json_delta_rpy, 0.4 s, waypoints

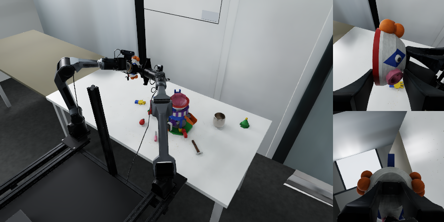R 450 221 269, 29 94 -18, -34 -7 -94, 30. L 386 239 289, 70 41 -58, 44 -89 -9, 50. Camera -458 -636 948, 63 45 -63, 59 -81 1

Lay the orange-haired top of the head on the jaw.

{"right": {"position": {"x": -0.2, "y": 0.4, "z": -2.0}, "rotation": {"roll": 0.1, "pitch": 0.0, "yaw": -0.3}, "grip": 0.17}, "left": {"position": {"x": 0.8, "y": -0.2, "z": 1.8}, "rotation": {"roll": 0.2, "pitch": -0.1, "yaw": -0.2}, "grip": 0.57}}
